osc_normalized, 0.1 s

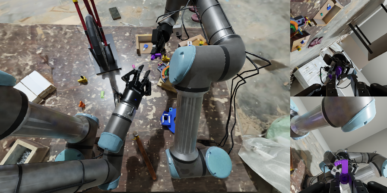R 451 -44 347, -93 37 4, 19 40 89, 20. L 361 2 354, 93 -37 -4, 32 74 60, 31. Camera 82 12 780, 36 -3 -93, -1 -100 2

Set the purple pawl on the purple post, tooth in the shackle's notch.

[0.000, 0.000, 0.000, 0.000, 0.000, 0.000, 0.99, 0.000, 0.000, 0.000, 0.000, 0.000, 0.000, 0.27]
